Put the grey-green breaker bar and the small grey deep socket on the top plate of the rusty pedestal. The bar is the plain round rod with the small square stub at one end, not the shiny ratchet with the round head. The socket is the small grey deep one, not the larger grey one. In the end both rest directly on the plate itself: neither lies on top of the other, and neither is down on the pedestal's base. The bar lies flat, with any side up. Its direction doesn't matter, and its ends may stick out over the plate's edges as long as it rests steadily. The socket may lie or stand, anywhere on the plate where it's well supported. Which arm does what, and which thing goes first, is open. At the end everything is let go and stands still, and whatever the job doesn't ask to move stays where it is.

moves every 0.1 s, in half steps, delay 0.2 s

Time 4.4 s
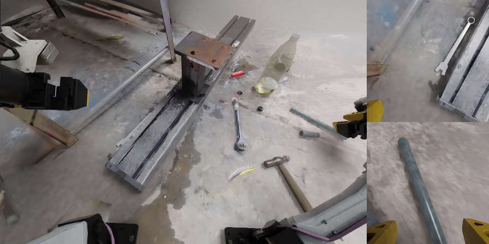C557 R652625332472567569587487548055 L429568310498587550600504498094

R471560524501490515500
R472546511501492515500
R479542506502494512500
R481536505504496511500
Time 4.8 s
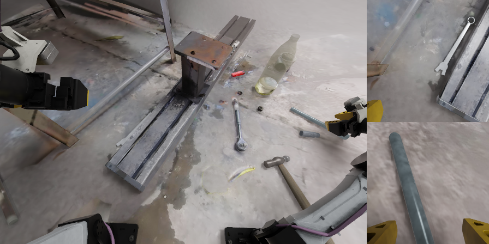C557 R651632337470567568585487551055 L429568310498587550600504498094

R481534505504496509500
R478532504502496512500
R478526504502496512500
R478528504502496512500
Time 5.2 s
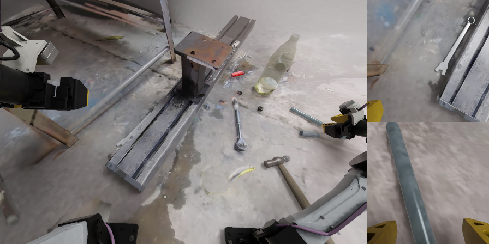C557 R652637337470567568585487551055 L429568310498587550600504498094

R475534503501496513500
R473538502501496515500
R472538500499496515500
R472534500499496515500
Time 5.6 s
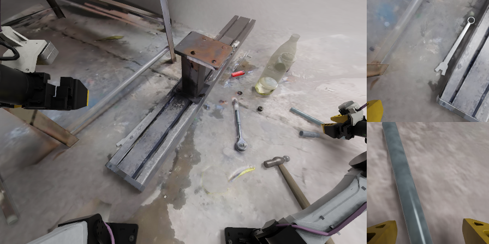C557 R652638338471567568585485551055 L429568310498587550600504498094

R473528502501496515500
R473524502501496515500
R472520500501496515500
R472518500501496515500
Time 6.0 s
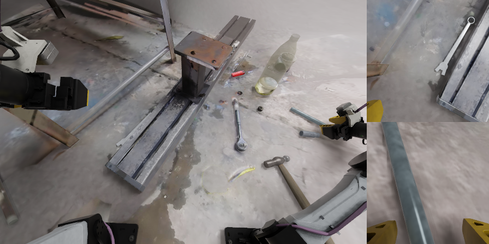C557 R652640338470567568585486551055 L429568310498587550600504498094

R472518500499496515500
R475516501501496515500
R475514501501496515500
R475514501501496515500
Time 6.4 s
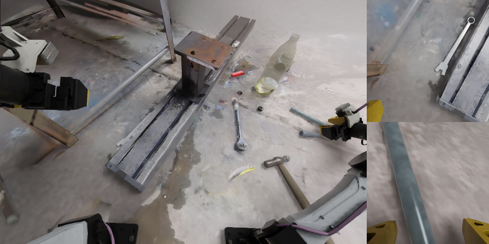C557 R652641337470567568585486551055 L429568310498587550600504498094

R475514501501496515500
R475514501501496515500
R475514501501496515500
R477512500501496513500
R481508501499498509500
R485506499498498507500
R485508499498498507500
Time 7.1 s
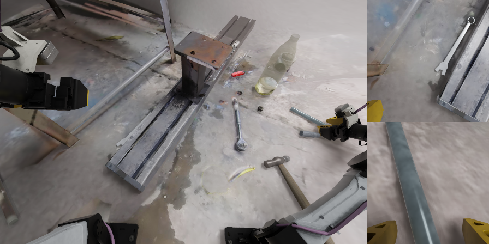C557 R651641338468565569585488551055 L429568310498587550600504498094

R485508499498498507500
R485508499498498507500
R485508499498498507500
R485506499498498505500
R487506499498498505500
R489506500
R491506499
R493506498
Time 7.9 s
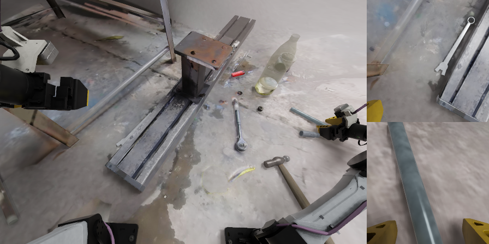C557 R650641338467565569585489552055 L429568310498587550600504497094

R493506498
R495506498
R495506498499498503460
R493506498499498503460
R496504500499500503464
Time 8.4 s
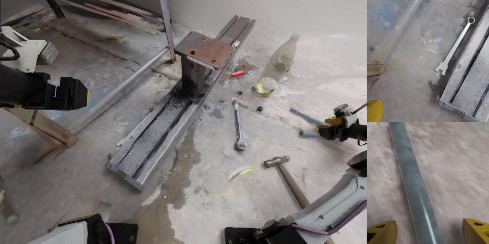C557 R650641338466565568585490552046 L429568310498587550600504497094

R494510496496502506481
R494508496495500504482
R494508496495500504482
R494508496495500504490
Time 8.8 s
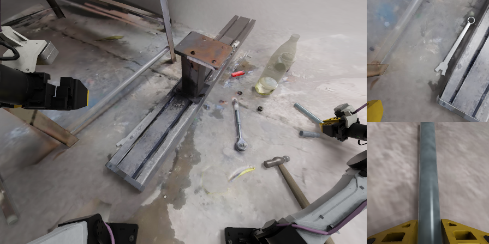C557 R650641338466564569584488553019 L429568310498587550600504498094

R494508496496502506490
R494508496495502504490
R494508496495502504490
R494508496495500504490
R494508496495500504490
R494508496495500504490
R494508496495502504490
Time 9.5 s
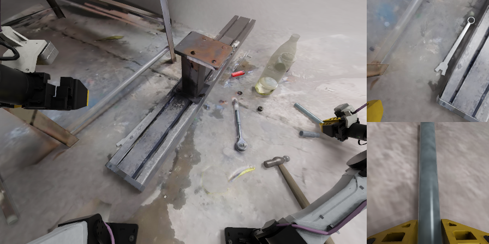C557 R650641338466564569584488553019 L429568310498587550600504498094

R494508496
R494508496
R494508496
R494508496
R494508496
R494508496
R494508496
R494508496
R494508496
R494508496
R485482489
R477456479
R451406472498500505490
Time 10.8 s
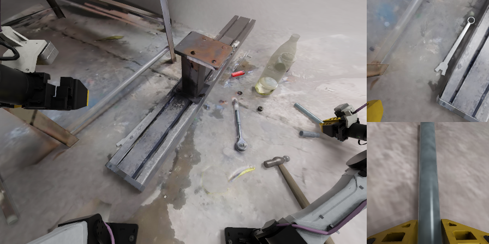C557 R650641338466564569584488553019 L429568310498587550600504498094

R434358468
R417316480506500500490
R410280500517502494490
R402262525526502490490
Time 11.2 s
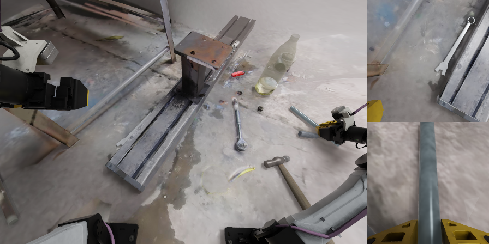C557 R641639332461566564585500553019 L429568310498587550600504498094

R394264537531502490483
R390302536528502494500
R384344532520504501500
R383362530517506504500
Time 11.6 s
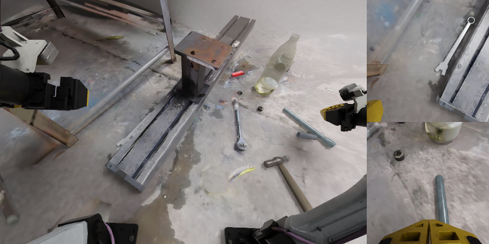C557 R623608333461563567584495554000 L429568310498587550600504498094

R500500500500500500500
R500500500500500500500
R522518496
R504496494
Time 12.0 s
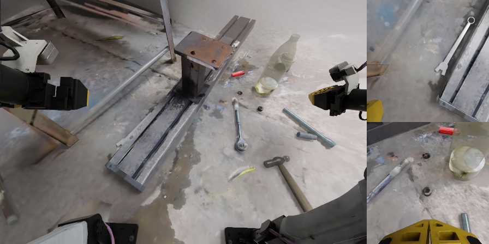C557 R607596337457561567583498555000 L429568310498587550600504498094

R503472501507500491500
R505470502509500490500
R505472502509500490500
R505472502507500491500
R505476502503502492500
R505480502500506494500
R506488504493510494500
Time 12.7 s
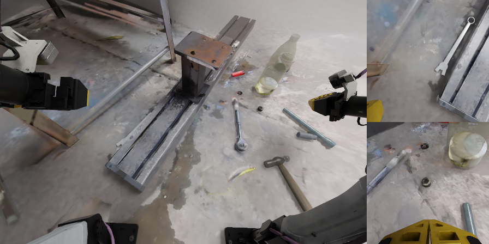C557 R609601336456562565584503554000 L429568310498587550600504498094

R506496504488516496500
R505502502480520497500
R507510502476526499500
R511514500470530499500
